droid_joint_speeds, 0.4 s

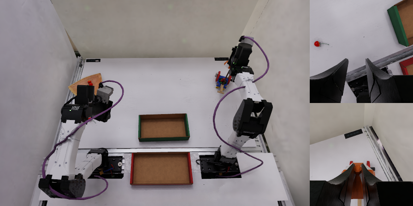R joints -10 101 86 -5 11 5, 526 -419 234, 88 -34 -33, -36 -93 -1, 14. L joints -4 54 63 -66 11 17, 198 270 187, 52 -23 -82, -40 -92 0, 36. Camera -181 18 937, 51 1 -86, 0 -100 -1

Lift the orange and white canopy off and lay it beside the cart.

[0.12, -0.37, -0.29, -0.01, 0.02, 0.02, 1.00, 0.00, 0.00, 0.00, 0.00, 0.00, 0.00, 0.59]
